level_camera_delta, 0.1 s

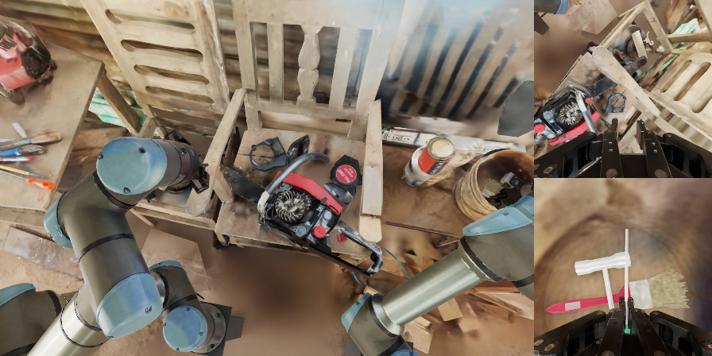R 778 1243 434, -16 96 23, 69 -6 72, 4. L -203 631 329, 1 88 48, -47 -42 78, 28. Camera 1198, -7 91 41, 100 8 0

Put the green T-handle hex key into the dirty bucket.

R499505499500500500496 L500500500500500500499
